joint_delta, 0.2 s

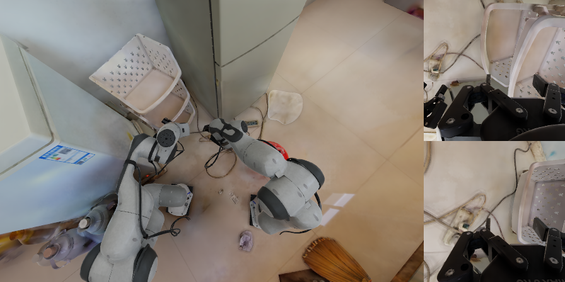R joints 40 9 2 -130 81 154 -14, 440 141 195, 11 69 -72, 21 69 69, 75. L joints 2 -51 -7 -163 20 141 15, 406 319 367, 52 27 -81, 36 78 50, 75. Camera 71 -5 1137, 31 11 -94, 12 -99 -7

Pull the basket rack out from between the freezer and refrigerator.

R501554512551553492469499 L498508514498533513498498
